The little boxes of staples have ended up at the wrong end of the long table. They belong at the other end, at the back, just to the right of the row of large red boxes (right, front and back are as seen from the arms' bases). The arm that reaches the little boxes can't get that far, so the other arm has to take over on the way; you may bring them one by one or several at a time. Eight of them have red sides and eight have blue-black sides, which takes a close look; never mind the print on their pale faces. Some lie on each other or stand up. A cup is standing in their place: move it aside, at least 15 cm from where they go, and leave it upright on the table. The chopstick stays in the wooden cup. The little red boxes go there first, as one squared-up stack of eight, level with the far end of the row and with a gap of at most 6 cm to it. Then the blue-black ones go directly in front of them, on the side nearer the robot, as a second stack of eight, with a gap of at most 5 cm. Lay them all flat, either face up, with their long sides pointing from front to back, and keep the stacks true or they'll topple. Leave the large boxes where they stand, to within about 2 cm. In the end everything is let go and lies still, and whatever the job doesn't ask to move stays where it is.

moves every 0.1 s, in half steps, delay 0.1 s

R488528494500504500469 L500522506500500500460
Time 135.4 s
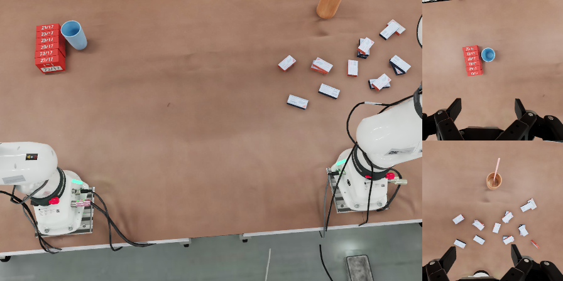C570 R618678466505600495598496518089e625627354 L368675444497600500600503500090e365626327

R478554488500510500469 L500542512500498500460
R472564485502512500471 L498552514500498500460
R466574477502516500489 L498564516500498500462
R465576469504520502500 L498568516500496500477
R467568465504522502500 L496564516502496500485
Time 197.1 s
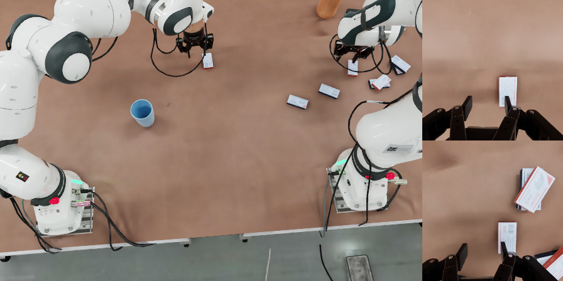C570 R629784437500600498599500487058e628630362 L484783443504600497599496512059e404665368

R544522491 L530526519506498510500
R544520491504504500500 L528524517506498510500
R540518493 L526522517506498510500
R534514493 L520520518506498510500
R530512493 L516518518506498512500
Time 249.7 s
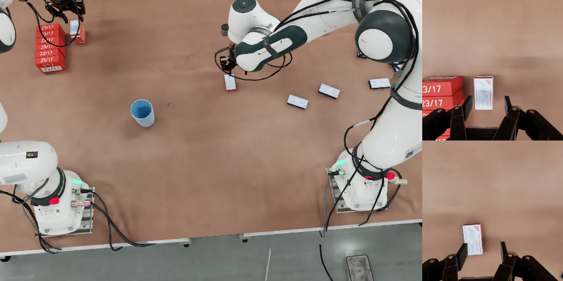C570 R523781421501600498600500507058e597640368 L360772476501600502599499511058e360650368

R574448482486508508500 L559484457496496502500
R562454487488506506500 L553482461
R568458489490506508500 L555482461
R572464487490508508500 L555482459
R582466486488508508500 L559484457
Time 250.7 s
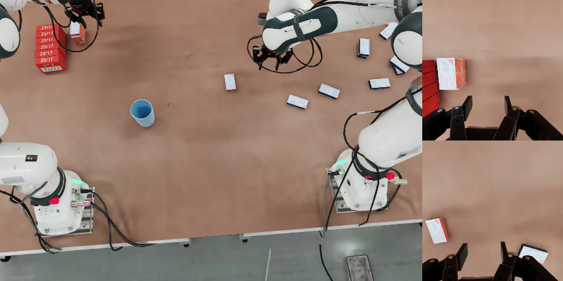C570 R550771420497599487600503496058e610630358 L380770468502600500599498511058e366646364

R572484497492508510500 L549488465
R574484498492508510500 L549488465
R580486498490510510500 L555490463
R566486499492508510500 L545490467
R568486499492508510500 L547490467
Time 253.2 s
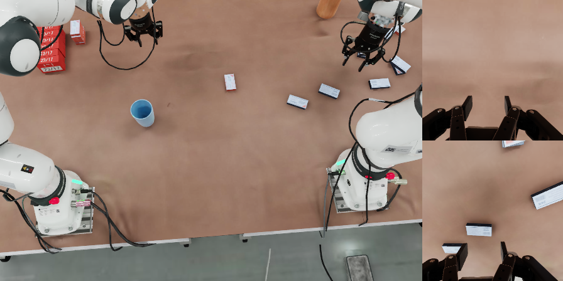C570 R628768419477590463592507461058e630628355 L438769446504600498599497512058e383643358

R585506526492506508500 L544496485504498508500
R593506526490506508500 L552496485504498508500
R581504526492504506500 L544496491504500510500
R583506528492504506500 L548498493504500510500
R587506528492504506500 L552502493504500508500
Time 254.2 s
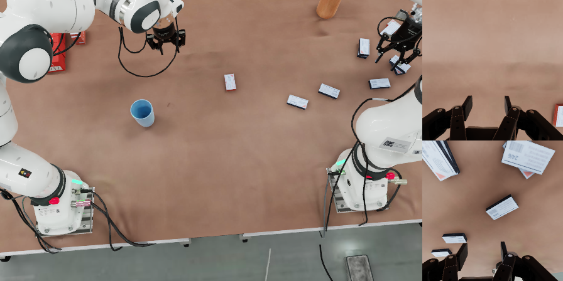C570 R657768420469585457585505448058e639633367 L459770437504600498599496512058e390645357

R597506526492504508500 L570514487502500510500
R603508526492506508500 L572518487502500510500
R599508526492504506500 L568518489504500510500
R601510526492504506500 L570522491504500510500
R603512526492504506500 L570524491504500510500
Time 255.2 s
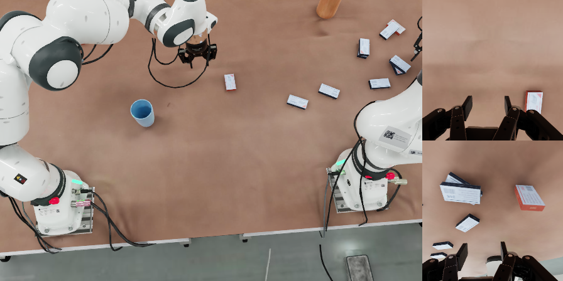C570 R690768421459578452577502436058e654647381 L487777426504600498599496512058e404655359

R599538528492504508500 L572530493504500510500
R593540528494504508500 L568530495504500508500
R593550528494504508500 L572532493504500508500
R591556528494506508500 L572532493506498508500
R583558528494506508500 L568530495506498510500
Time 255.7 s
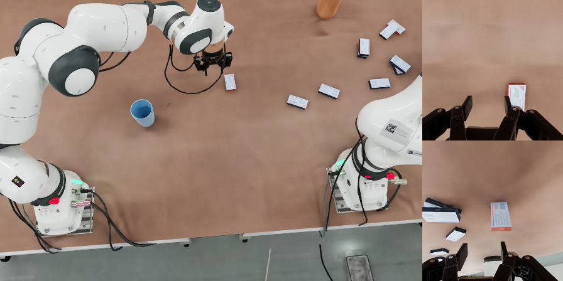C570 R706773421454573450573499431058e664660387 L501782421504600497599496512058e411663360

R561552529498504508500 L562528497506498510500
R541546529502500506500 L552526501506500510500
R521536530504500506500 L542524505506500510500
R511524530506498506500 L532522509508498508500
R505516530506498506500 L520516514508498508500
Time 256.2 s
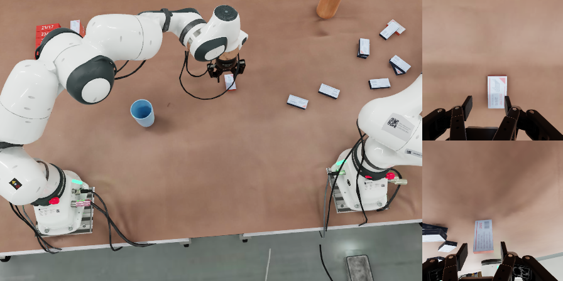C570 R716780420452570448571496429058e672673390 L512787417504600496599497512058e418671360

R500518524508498506500 L510512516508498510500
R496520520508500506500 L502508516508498510500
R492524516508500506500 L498508516508498510500
R490528512508500506500 L496508516508500510500
R488532510508500506500 L496508514508500510500
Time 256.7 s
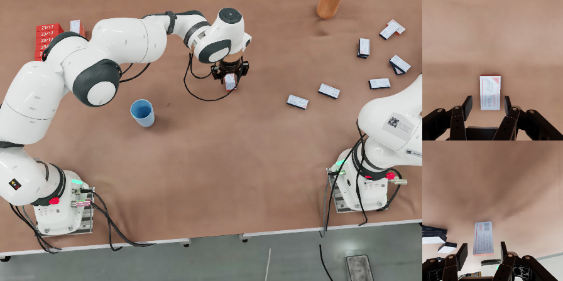C570 R716781421452570447571496430058e673675391 L515789416504600496599497512058e420674360

R488532510508500506500 L496508514508500510500
R490530512510500504500 L496506514508500510500
R492524516510500504500 L496504514508500510500
R492520518510498504500 L494504514508500510500
R492518520510498504500 L494502514508500510500
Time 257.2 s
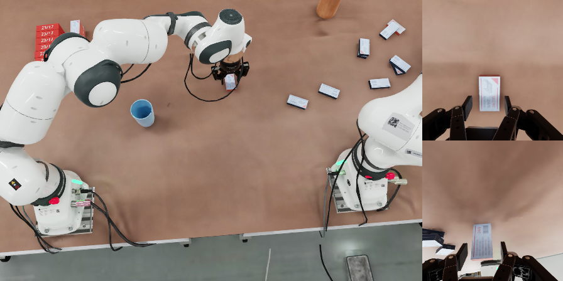C570 R716783419451569447571495429058e673675391 L516790416504600496599497512058e420675360

R492516520510498504500 L494502514508500510500
R492516520510498504500 L496500512508498508500
R492514516508498504500 L500502510506498504500
R496512510 L500502506
R498508504 L498502502
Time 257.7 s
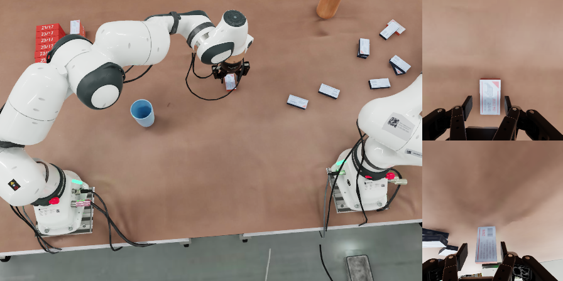C570 R715784421450571449571499430058e673675391 L515790418500600500599500512058e422676359

R502504500 L496500502
hold
hold
hold
hold
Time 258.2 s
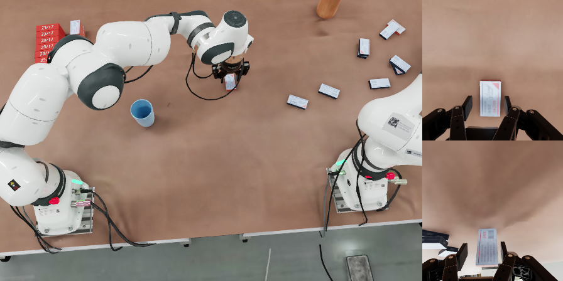C570 R715785421451571449572500430058e672676392 L515791419500600500599500513058e422677359

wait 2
R498508492 L502508498
R496516482 L504518498498502500500
R492522478 L504524498
R486524476 L504530498
R486516480 L506524500
R488506486 L508516502
R492500492 L510508504
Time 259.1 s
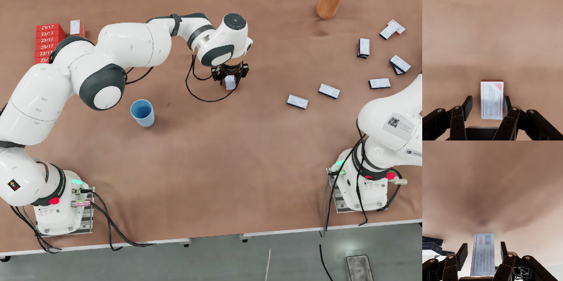C570 R714789419451571449571500430058e672676392 L514794418499600499599502513058e422678359

R494496496 L510504504
R494494496 L510502504
R494494496 L508504500
R494494496 L506504498
R496494496 L504502498
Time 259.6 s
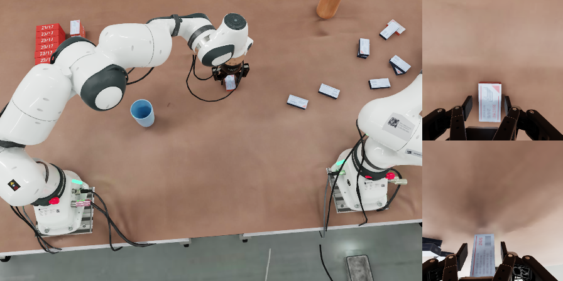C570 R714790418451571449571500430058e672676392 L515794418499600500599501513058e423679360

R498494498
R500496498500498500460 L500498500500502500460
R500500500500498500460 L500498500500502500460
R500474500500498500460 L496480500500502500460
R498446500498498500463 L492462500500500500460
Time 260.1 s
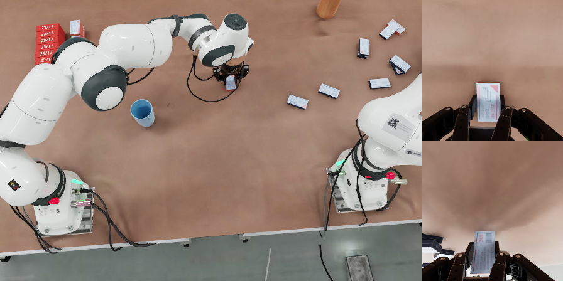C570 R713788418450571450572500430035e671673391 L516795418500600500599500512037e422679360

R476424496508498490468 L468438509500500500469
R454408493516498482468 L440416515500500500469
R432414489522500476468 L416410518498500502469
R416422484525500473490 L396412514
R414438480523502474490 L394424504494498504490
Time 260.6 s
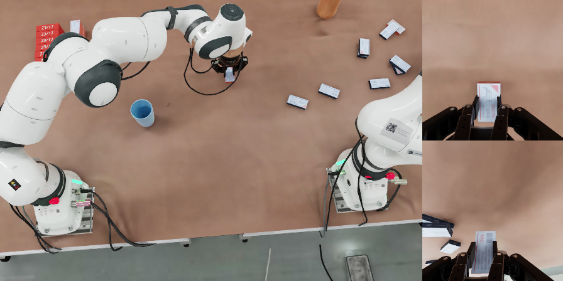C570 R709778421457579456572501431032e663659386 L513785424501600502599498511032e419674360

R407456476523502472490 L394436496494498504490
R407468476525502469490 L396444490492498502490
R421476476519502472490 L410456486492498502490
R420478478521500472490 L408460488492498500490
R420478482523502470490 L406464490494498500490
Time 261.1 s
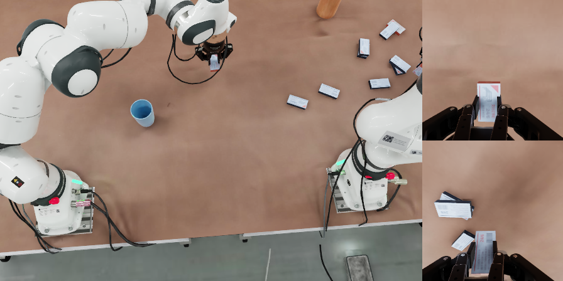C570 R692772419470591472572502431032e648637369 L498775430499600503599500511032e411662360

R434480487521502472490 L416470488494498498490
R428480489523502470490 L412472492494498498490
R424478492527500467490 L406474494494498496490
R434480495525500471490 L416478492492496496490
R426478498523500474490 L412482494492496496490
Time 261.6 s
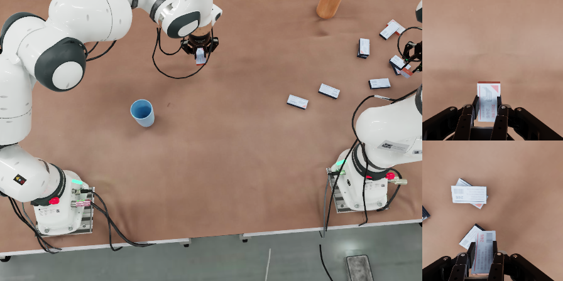C570 R677772417486598487572501431032e638628352 L485771434498600503599502510032e404656360

R424476500522498476490 L410484494494496496490
R432478503520498478490 L418486492494496496490
R428478505514492486490 L414488492494496494490
R424478506508490490490 L412488492494496494490
R430478507504488492490 L414488494494496494490
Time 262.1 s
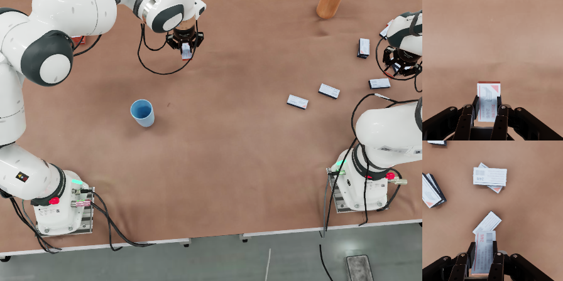C570 R661772415497600498575501434032e633624337 L472770438498600502599502510032e398651360

R428478511504486494490 L412488494494496496490
R426480512504486494490 L410488496496494496490
R430480513504486494490 L416490494496494496490
R424480514504486494490 L414490496496494496490
R420480514504486496490 L412490496496496496490
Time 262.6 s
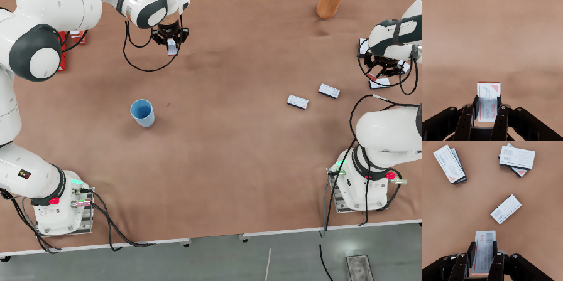C570 R645772414498600499582501442032e630624332 L458770443498600502599502510032e392648360

R422480514504488496490 L416488496496496494490
R418480516504488496490 L414488496496496494490
R414478516504488498490 L412488496496494494490
R416480516504490498490 L416490494496494496490
R412480516504490500490 L416490494496494494490
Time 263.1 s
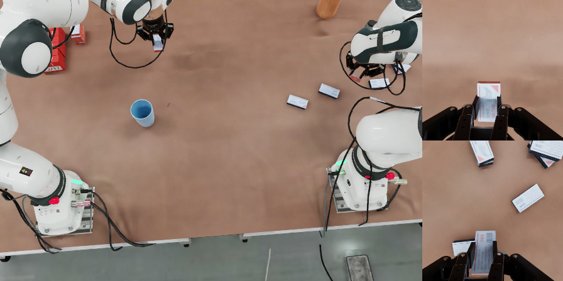C570 R629771413500600498588499452032e628624330 L444770448498600501599502510032e387646360

R408480516504488500490 L416490494496496494490
R412480516504490500490 L420490494496496494490
R408480516504488500490 L418488496496494494490
R406480518504488500490 L416488496498494494490
R408480518504490500490 L422488494498494494490
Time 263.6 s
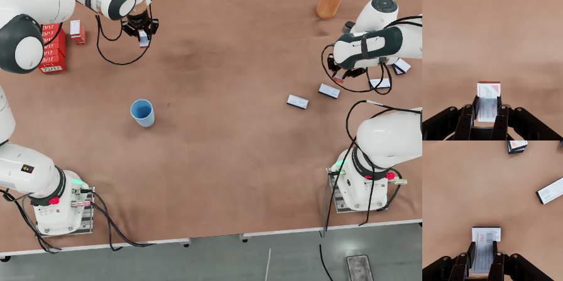C570 R613771411500600498592500462032e626624329 L430770453498600501599502510032e383645360

R404480520504490500490 L420490494498496494490
R398480524502488500490 L418490494496496494490
R401480526502488500490 L424490494496494494490
R397482528502488500490 L422490496498494494490
R393488526500488500490 L420490496498494494490
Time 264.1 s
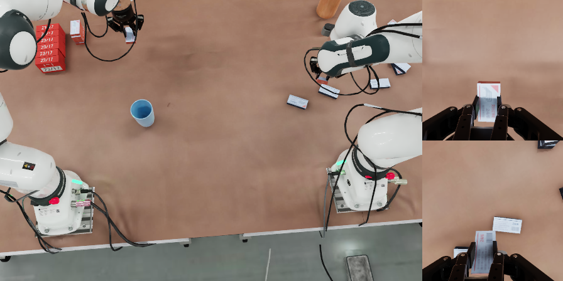C570 R598770410501600501596500472032e624624329 L417770458498600501599502510032e378644361

R394492524498490502490 L426490494498494494490
R388498524496490502490 L424488494498494494490
R384504524496488502490 L422488496498496494490
R386506524496488500490 L428488495498496494490
R382510524504492500490 L424488498498494494490
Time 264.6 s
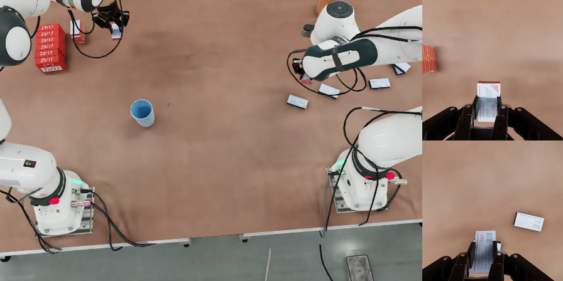C570 R582770409501600502598500482032e621624331 L403770462497600501599503510032e374644362

R379512526512494498490 L422488502498494492490
R391512526516496498490 L432488501498494492490
R390516524524498496490 L428488505498494492490
R388516524532500495490 L424488512498494494490
R398516524530502497490 L436490509498496494490
